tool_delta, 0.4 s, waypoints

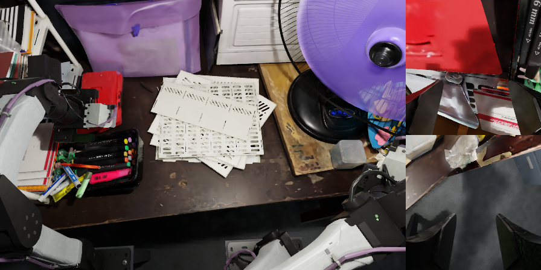R 403 627 92, 63 68 38, 76 -42 -50, 54. L -351 701 327, 12 97 22, -3 23 -97, 87. Camera 821, 0 93 37, 100 0 0

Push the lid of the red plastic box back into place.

R500500500500500500501 L498498519499500500501
